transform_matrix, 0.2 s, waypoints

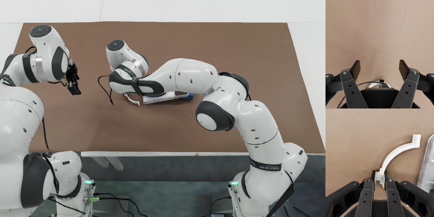R 443 183 21, -5 3 -100, 9 -100 -3, 18. L 389 369 175, 0 -1 -100, 97 24 0, 76. Camera -154 -19 1092, 43 1 -90, 0 -100 -1
right matrix: 0.994 0.095 -0.047 0.443 0.096 -0.995 0.026 0.183 -0.044 -0.031 -0.999 0.021; gripper: 0.018
left matrix: -0.239 0.971 -0.002 0.389 0.971 0.239 -0.009 0.369 -0.008 -0.005 -1.000 0.175; gripper: 0.076

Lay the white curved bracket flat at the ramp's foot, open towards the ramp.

right matrix: 0.996 0.094 0.000 0.448 0.094 -0.996 0.002 0.182 0.000 -0.002 -1.000 0.022; gripper: 0.000
left matrix: -0.238 0.971 -0.002 0.389 0.971 0.238 -0.009 0.369 -0.009 -0.004 -1.000 0.175
